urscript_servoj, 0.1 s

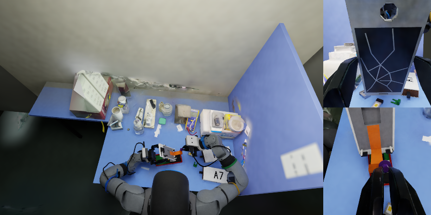R joints -53 -61 31 -12 37 36 73, 250 -71 181, -9 73 -68, 100 7 -5, 7. L joints -34 61 -76 1 -70 -59 -41, 220 29 191, 18 -90 39, -98 -20 -1, 64. Camera 6 42 1026, 50 2 -87, 8 -100 2
servoj([-0.9205, -1.0661, 0.5383, -0.2159, 0.6384, 0.6331, 1.2699]) # right
rq_move(235) # right
servoj([-0.6004, 1.0584, -1.3209, 0.0106, -1.2244, -1.0213, -0.7240]) # left
rq_move(56) # left

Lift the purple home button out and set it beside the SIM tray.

servoj([-0.9362, -1.0614, 0.5838, -0.1738, 0.5774, 0.6212, 1.2658]) # right
rq_move(250) # right
servoj([-0.6327, 1.1007, -1.3291, -0.0153, -1.2077, -0.9639, -0.6992]) # left
rq_move(94) # left
